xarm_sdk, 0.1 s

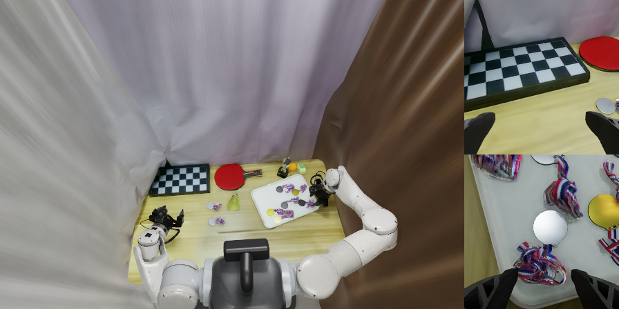R 405 -399 55, 0 24 -97, 100 3 1, 50. L 357 301 151, 79 -23 -57, -28 -96 0, 82. Camera -107 40 1319, 54 -2 -84, -6 -100 -1
right.set_servo_cartesian([405.4, -398.6, 55.1, 179.6, -13.7, 92.1])
right.set_gripper_position(518)
left.set_servo_cartesian([357.3, 300.6, 151.3, 180.0, -54.9, -16.1])
left.set_gripper_position(850)

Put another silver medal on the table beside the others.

right.set_servo_cartesian([402.5, -393.3, 29.8, 180.0, -13.6, 91.9])
right.set_gripper_position(522)
